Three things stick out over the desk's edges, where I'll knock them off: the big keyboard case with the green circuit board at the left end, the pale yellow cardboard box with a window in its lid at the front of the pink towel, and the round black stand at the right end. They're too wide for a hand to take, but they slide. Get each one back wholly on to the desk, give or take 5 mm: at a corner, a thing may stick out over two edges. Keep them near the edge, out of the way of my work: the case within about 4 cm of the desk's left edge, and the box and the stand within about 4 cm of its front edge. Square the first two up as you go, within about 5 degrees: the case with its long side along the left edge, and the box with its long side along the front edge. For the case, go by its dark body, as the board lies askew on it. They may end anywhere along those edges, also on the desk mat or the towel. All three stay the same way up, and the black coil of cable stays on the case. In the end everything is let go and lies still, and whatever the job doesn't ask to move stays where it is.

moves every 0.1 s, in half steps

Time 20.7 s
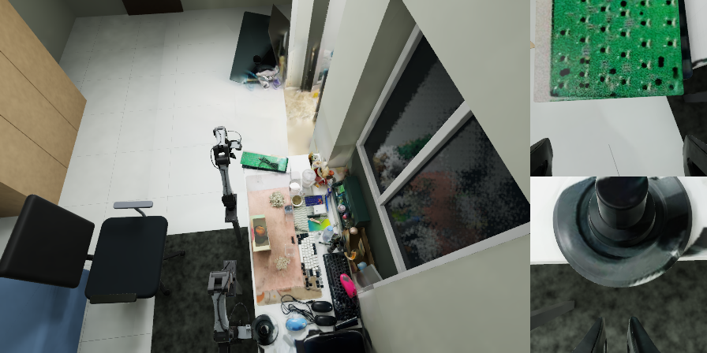C561 R477919246550586512512506401016 L447923529553584490481500402080

L504498500
hold
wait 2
R498528498500500508500 L506526500
R496554496499500516500 L508550502
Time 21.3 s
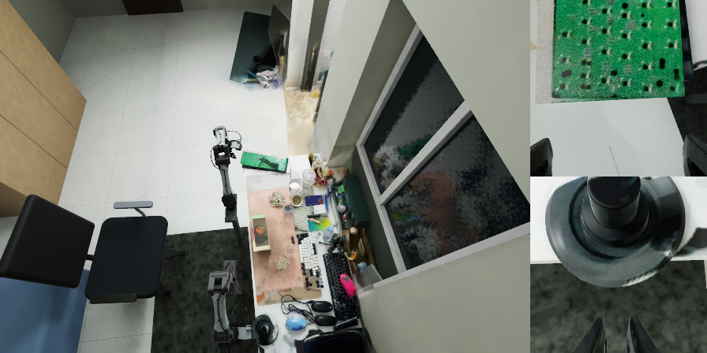C561 R477920244550586508512502401016 L448924530553584491481501402080

R492582504503500524500 L512570497
R489602520508502532500 L515580487492500500500
R491584528511502529500 L515560485492500500500
R491570528511504527500 L525544483494500500500
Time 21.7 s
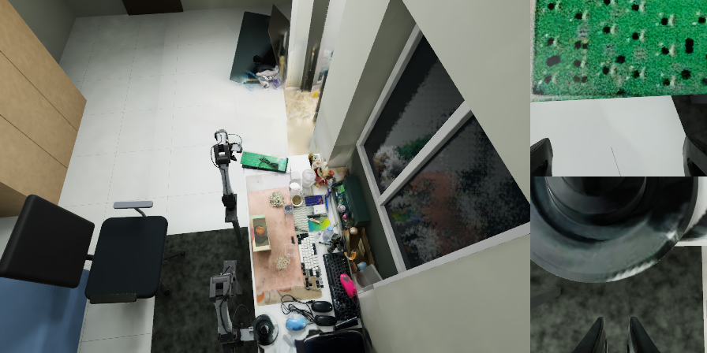C561 R477931242542590506513501401016 L448933531553584491481501402080

R491562524509504526500 L531534485
R503552526509502520500 L539526482
R511542531511502517500 L543514482
R517528529509504512500 L545506482
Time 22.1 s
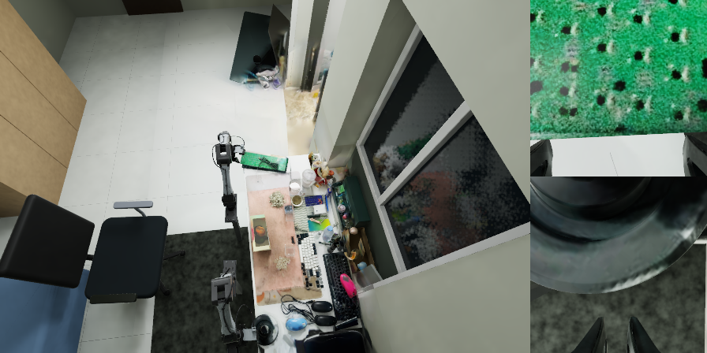C561 R478937242535593506513502401016 L453938529553584489480500402080

R519522527508504510500 L545498484
R523518529508504508500 L545492482
R525516529510504508500 L543486482
R525510529510504508500 L543478484502496500500
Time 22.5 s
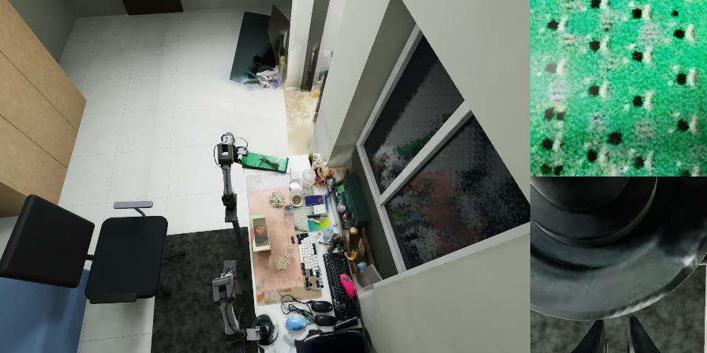C561 R482937242534594506512502401016 L458940528553584488481498402080

R529504529508504506500 L549478482
R533498526508502502500 L557480481502496498500
R535492524506502500500 L563484477500496496500
R531492520 L545484486496488494500
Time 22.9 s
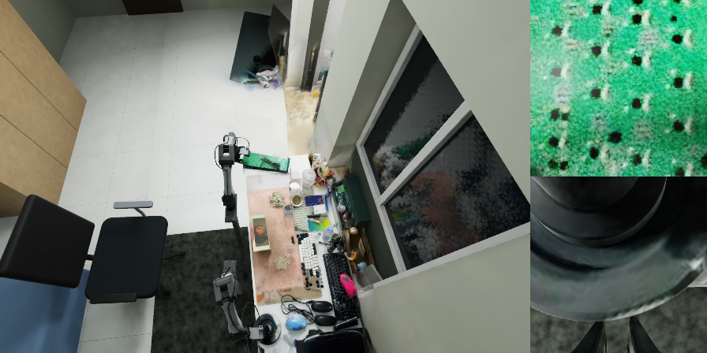C561 R485938244531595507512504401016 L461939527550586492483500402080

R533492516 L522486495494480492500
R533492516 L483484511494468496500
R533492512 L461480524496458498500
R534492510 L456478546496450502518
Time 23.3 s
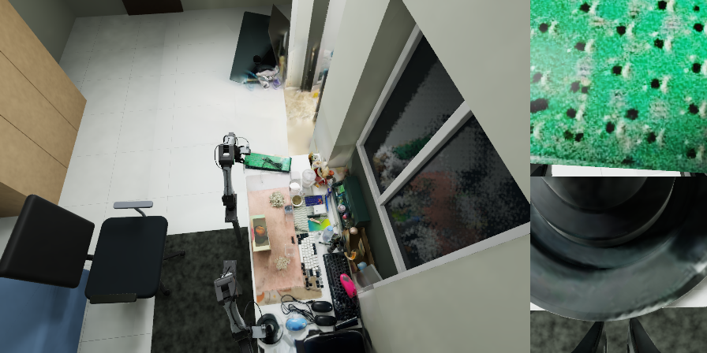C561 R488938245531595509511505401016 L461939528552585495497496400085

R536492508 L461478562498446504518
R536492508 L480478581498446506509
R536494508 L490488588496444508500
R530496505 L490500588492442508500
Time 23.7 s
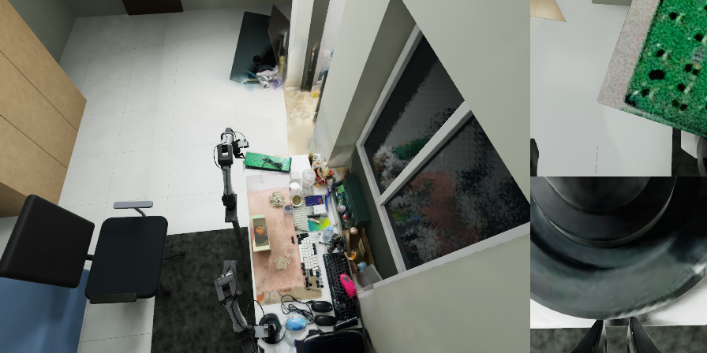C561 R492937246531595508511505401016 L458935541551586509523497403098

R522496505 L492506584490442510500
R518498505 L498504580490442510500
R516498507 L506504578490442510500
R496488504 L517504567492442510500
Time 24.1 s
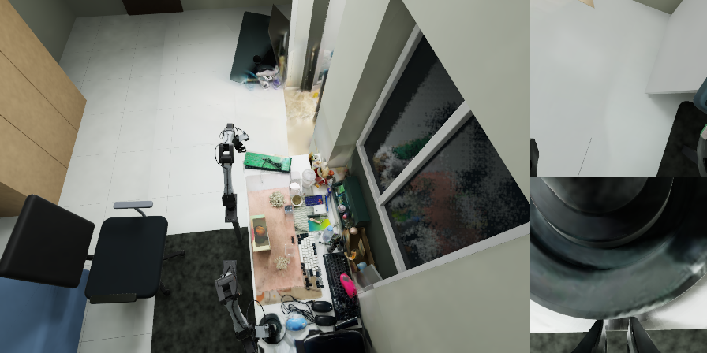C561 R492937246531595508511505401016 L458935554545588518548494413098

R476476501 L523506559492440510500
R464452500502498494540 L528506543492442510500
R458428496499498488540 L532508536492442510500
R474432491493496486540 L521506523494454510500
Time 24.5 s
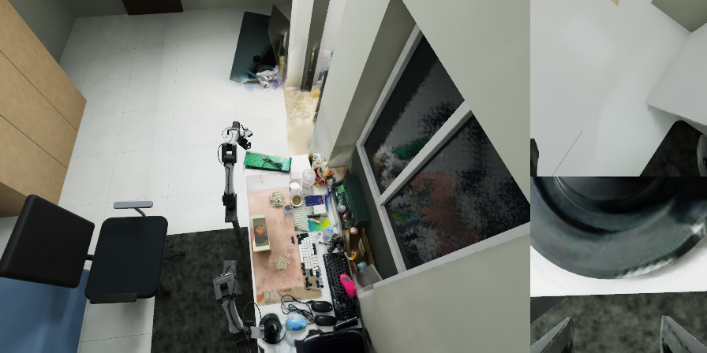C561 R486932246533594512509510401061 L465936560536590525569492428098

R488420489491494480540 L523508519496452510500
R494414500495494476531 L529508517496450510500
R498430500495496480511 L521508511496460510500
R502432496491496482500 L532510500496456510500
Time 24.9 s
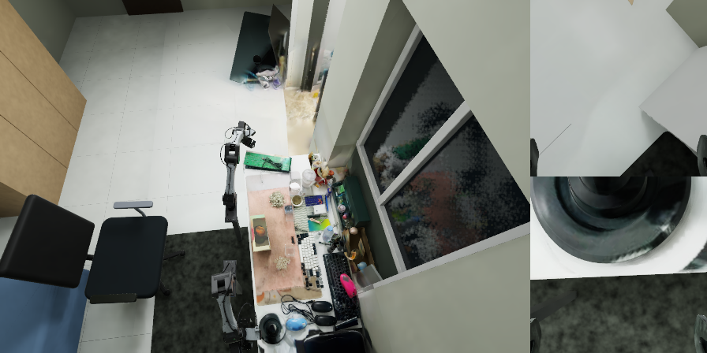C561 R484922245541590512510508401097 L471936561529591529581492442098

R502436502495496482500 L538512500498452510500
R502448504497496486500 L551516486495444512500
R504462500492496490500 L561518475493440512500
R506476504494496494500 L563516471493438512500
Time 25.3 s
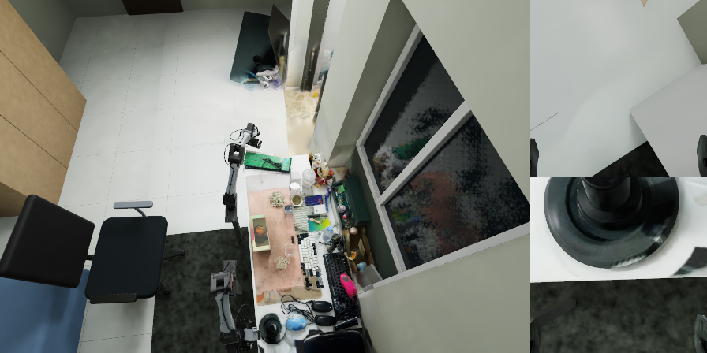C561 R484917244547588512511508401097 L483939559520593531592493461098

R502480506 L559510475495436512500
R502482506 L553512477497434512500
R500482506 L551512478497434514500
R500482506 L541510486501440512500
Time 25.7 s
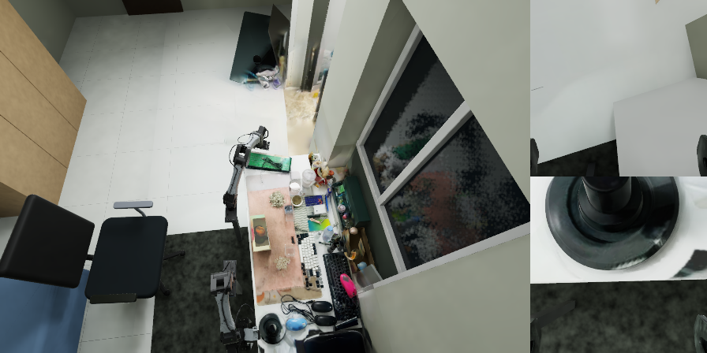C561 R484917244547587512512507401097 L494941554509595529599495484098

R500482506 L532504492503446512500
R500482506 L519498483502458510500
R500482506 L513496479502470508500
R500486502 L502492466500480506500
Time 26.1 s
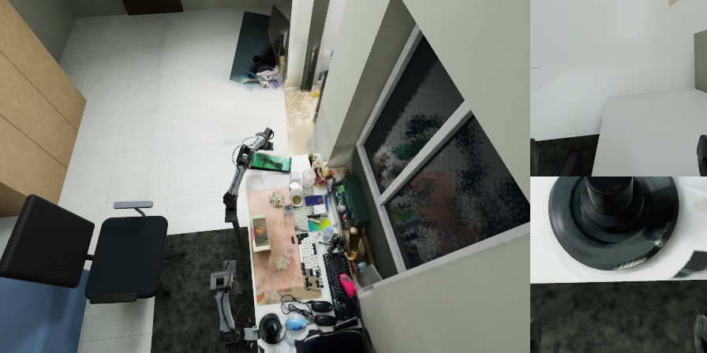C561 R484916245547587511512506401097 L500942551500596528600499504098

R500492502 L498492452494488506500
L489490437490492504500
L483486433488494501500
L479486433488494501500
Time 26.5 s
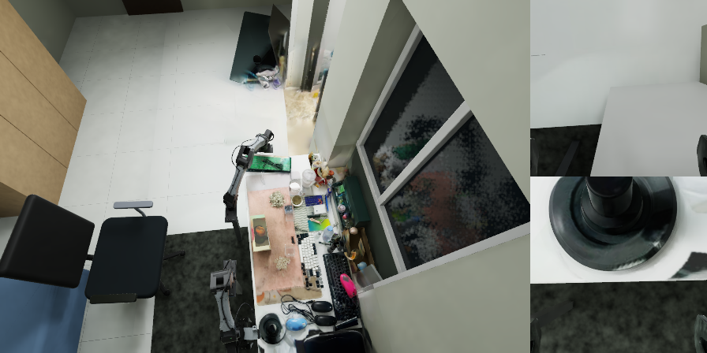C561 R484915245548587511512506401097 L498941544498597524600501507098

L479484435488496499500
L483484437488496499500
L487486441488496499500
L493486446490496500500
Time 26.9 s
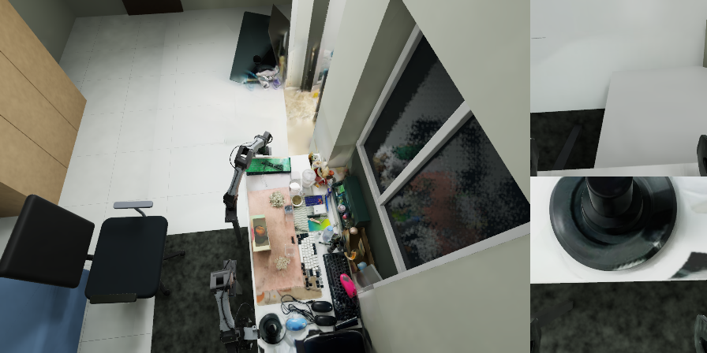C561 R484915245548587511512506401097 L496941537498598517600501507098

L496486448492496500500
L501486446492498500500
L505488444492498500500
L504488456494498500500
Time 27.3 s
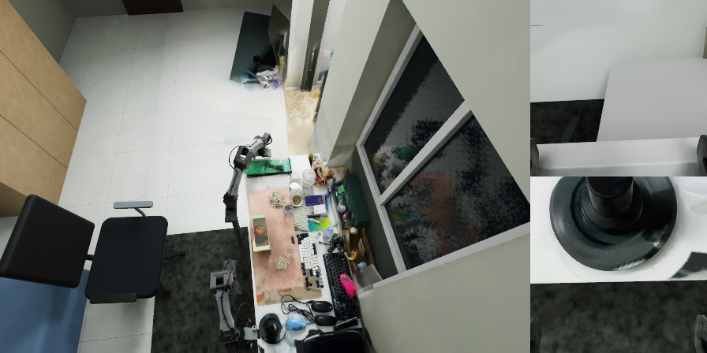C561 R484915245548587511512506401097 L495940532499599514600500509098

L504490466
L506492468
L506492468
L502484492504502502500
L499478516512502503500
L493452530522502505500
L484428539532502506500
L484424539532502506500
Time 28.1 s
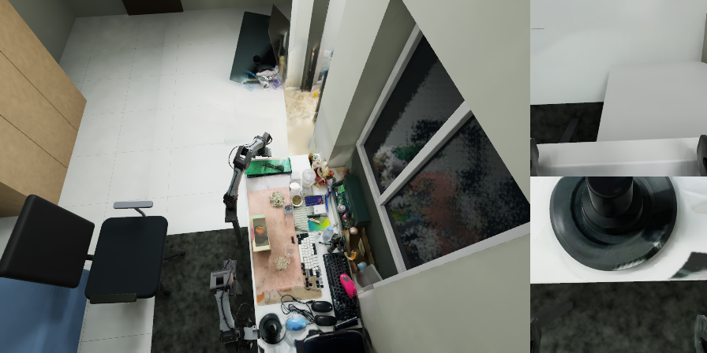C561 R484915245548587511512506401097 L496938534499598518600499509098

L480408531534500506500
L475414519530500507500
L473424513528500509500
L472434509524500509500
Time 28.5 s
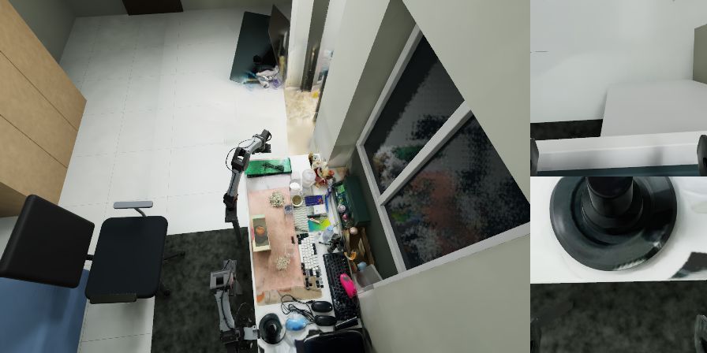C561 R484915245548587511512506401097 L495928536500596528600498509098

L476450507520500509500
L476456505518500509500
L476458505518500509500
L478456505518498509500
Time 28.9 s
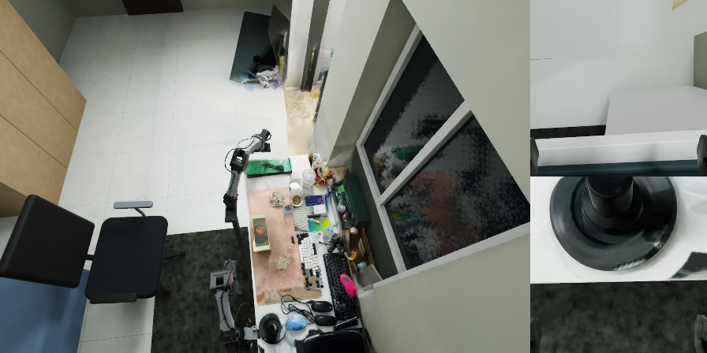C561 R484915245548587511512506401097 L494925536499595532600498509098

L478454507518498507500
L478454507518498507500
L478456505518498507500
L478460505516500509500
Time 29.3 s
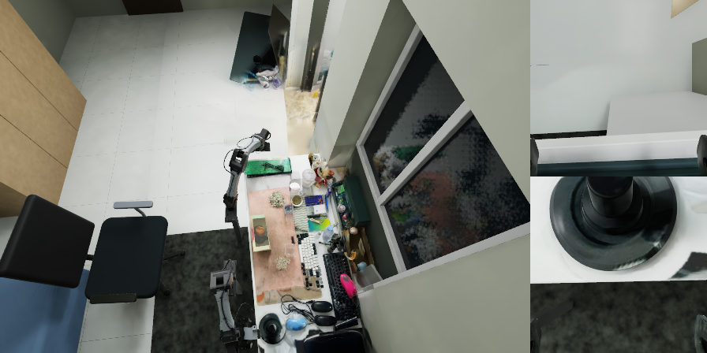C561 R484915245548587511512506401097 L493921537499593536600498509098

L480466503514500509500
L482472503512500507500
L482472503512498507500
L482472501512498507500
L482472503512498507500
L482472503512498507500
L484474503512498507500
L484472503512498507500
L484474503512498507500
L484472503512498507500
L484474503512498507500
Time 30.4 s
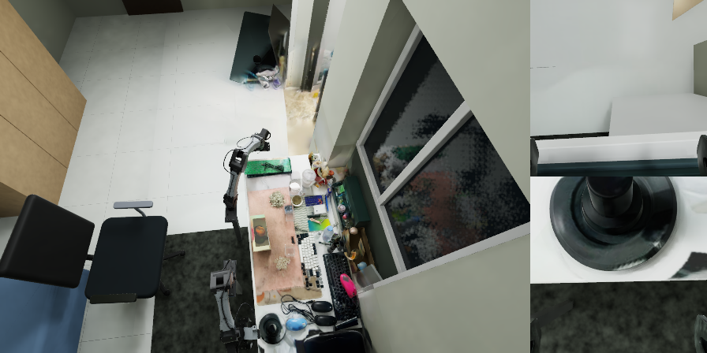C561 R484915245548587511512506401097 L493921537498593536600499509098

L484474501512498505500
L484474501512498505500
L484472501510498506500
L484472503510498506500
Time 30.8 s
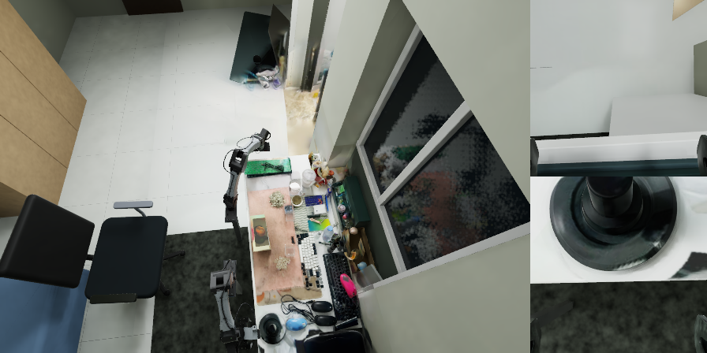C561 R484915245548587511512506401097 L492921537498593537600499509098

L486472503512498505500
L486472503512498505500
L486472503510498506500
L486472503510498506500
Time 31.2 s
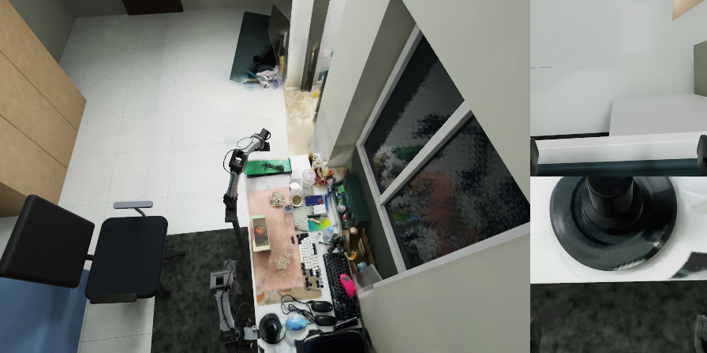C561 R484915245548587511512506401097 L492921537498593537600499509098

L486470503512498505500
L486470503512498505500
L486472503512498505500
L484472503512498507500
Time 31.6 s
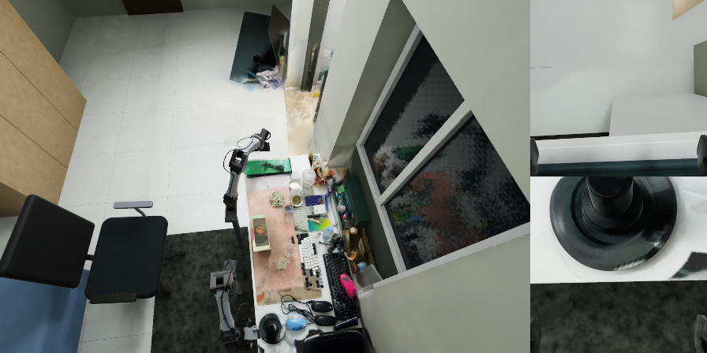C561 R484915245548587511512506401097 L492921537498593537600499509098

L486472503510498506500
L484472503510498504500
L486472503512498505500
L486472503512500505500
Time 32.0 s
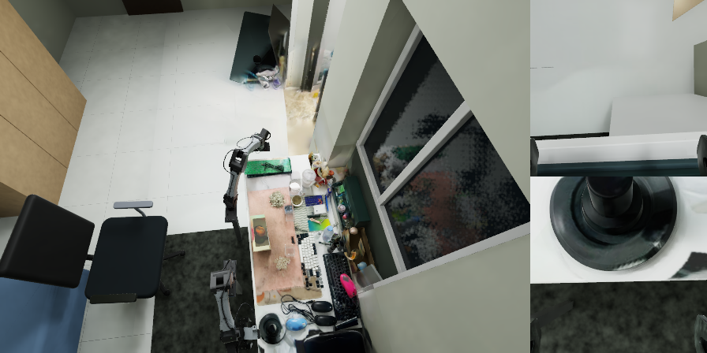C561 R484915245548587511512506401097 L492921537498593537600499509098

L486472503510498504500
L486472503510498506500
L486472503510498506500
L486472503512498505500
L486472503512498505500
L484472503510498506500
L486472503510498506500
L486472503510498504500
done
